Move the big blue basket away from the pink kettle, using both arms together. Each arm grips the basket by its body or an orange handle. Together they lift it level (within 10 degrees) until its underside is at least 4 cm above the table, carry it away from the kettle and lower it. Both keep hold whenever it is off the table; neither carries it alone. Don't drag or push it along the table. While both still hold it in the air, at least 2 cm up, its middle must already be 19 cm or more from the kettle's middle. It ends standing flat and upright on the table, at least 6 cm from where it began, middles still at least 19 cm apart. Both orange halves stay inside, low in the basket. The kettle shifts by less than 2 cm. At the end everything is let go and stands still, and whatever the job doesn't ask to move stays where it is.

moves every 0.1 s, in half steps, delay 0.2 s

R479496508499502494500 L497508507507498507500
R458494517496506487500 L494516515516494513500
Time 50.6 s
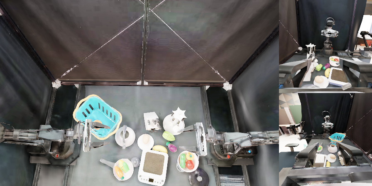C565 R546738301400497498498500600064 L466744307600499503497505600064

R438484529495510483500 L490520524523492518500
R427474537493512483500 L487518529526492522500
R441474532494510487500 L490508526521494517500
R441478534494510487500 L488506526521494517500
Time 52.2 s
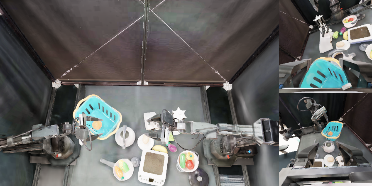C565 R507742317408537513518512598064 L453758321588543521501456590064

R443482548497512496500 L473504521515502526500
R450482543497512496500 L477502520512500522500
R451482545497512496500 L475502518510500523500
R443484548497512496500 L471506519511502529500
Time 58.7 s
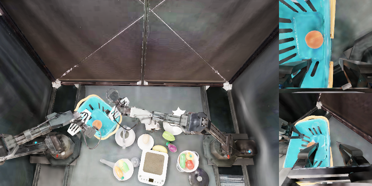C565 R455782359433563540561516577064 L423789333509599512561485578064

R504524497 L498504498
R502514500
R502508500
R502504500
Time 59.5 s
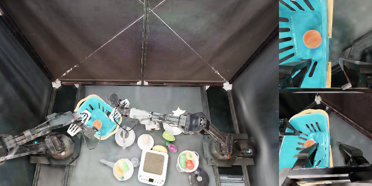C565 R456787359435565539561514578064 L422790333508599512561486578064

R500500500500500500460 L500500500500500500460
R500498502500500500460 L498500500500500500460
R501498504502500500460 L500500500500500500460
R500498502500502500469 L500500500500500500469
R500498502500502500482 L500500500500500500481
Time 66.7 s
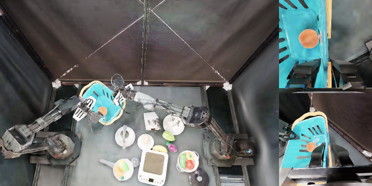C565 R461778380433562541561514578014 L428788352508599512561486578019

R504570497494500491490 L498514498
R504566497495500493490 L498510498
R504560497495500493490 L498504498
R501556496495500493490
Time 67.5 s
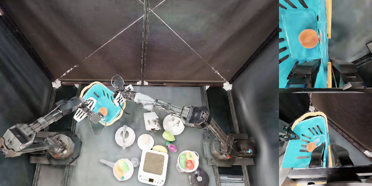C565 R461780380433562540561515578014 L428790352508599511561486578019

R506542499497500492490 L502494502
R506534499499500492490 L503494504
R508534499499500492490 L503494504
R506522499497500494490 L503496504
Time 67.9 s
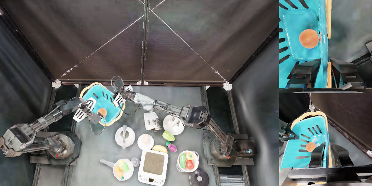C565 R461783379433562540561515578014 L427791352507599511561487578019

R506520497 L503496504
R506516499 L503496504
R504512499 L502498502
R502508502
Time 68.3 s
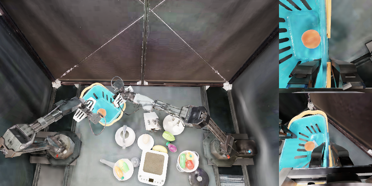C565 R461785379434564539561515578014 L427791352507599511561487578017

R502506500
R502504500
R502504500
R502504500
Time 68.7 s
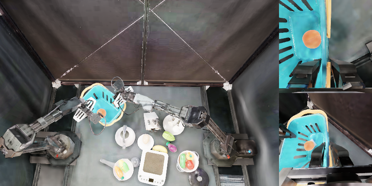C565 R461786379434565539561515578014 L427791352507599511561487578017

R502504500
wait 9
R500500500500500500540
R500500500500500500540
R499494504500502502540 L500500502500500500540
R504482524501506506523 L500500500500500500540
R510484533501508504509 L500500500500500500539
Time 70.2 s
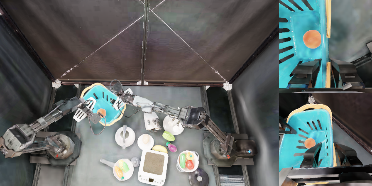C565 R460788375435566537559513580049 L427790352508599511561486578020

R509484529499508504500 L500500500500500500519
R505486519 L500500500500500500505
R500484510
R498486502
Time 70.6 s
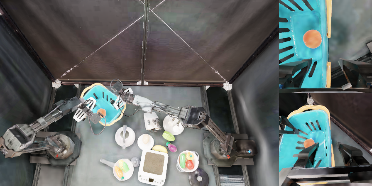C565 R462788378436566539561514578063 L427790352508599512561486578063

R498488500
R498472500 L500484498
R498454500 L500464500
R503426493 L498432500
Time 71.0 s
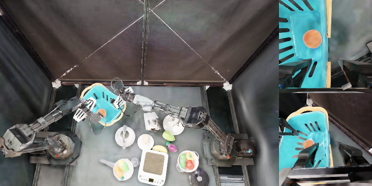C565 R461787379435566539561514578063 L427790352507599511561486578063

R510398488 L500410500
R514392486 L500412498
R513400484 L500420498
R508436488 L500452498
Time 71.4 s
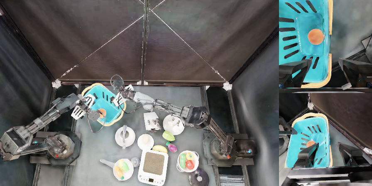C565 R463775378436566539562515577063 L427777352507599511561487578063

R502464489 L502476500
R500480490 L502492498
R498482490 L502496498
R499484494
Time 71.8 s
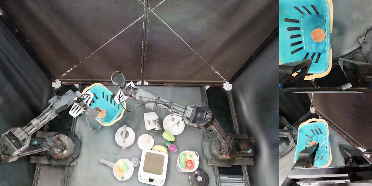C565 R464769378436566539562515577063 L427771352507599511560487579063

R498486490
R499488494 L502496500
R499494494
R499500494
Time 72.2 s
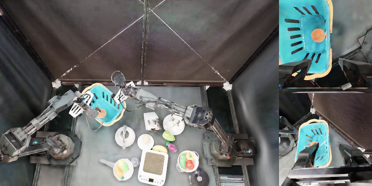C565 R464768377435565540562515577063 L427771352507599511561487578063

hold
hold
R500504500
R500504500
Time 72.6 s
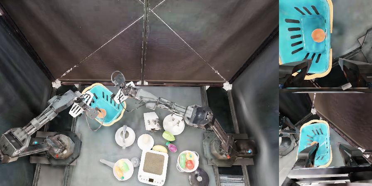C565 R464767377435565539562515577063 L427771352507599512561486578063

hold
R500506498
R500504500
hold
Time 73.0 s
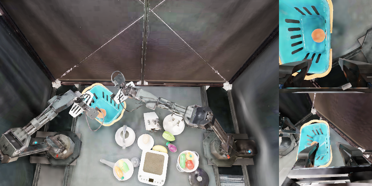C565 R464767377435565539561515577063 L427771352507599512561486578063

hold
hold
hold
hold
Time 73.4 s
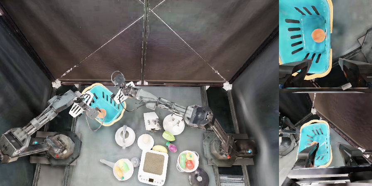C565 R464767377435565539561515577063 L427771352507599512561486578063

hold
hold
hold
hold
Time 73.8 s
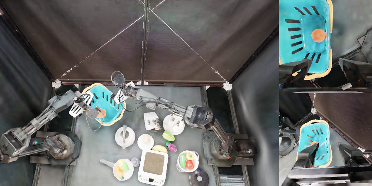C565 R464767377435565539561515577063 L427771352507599512561486578063

done
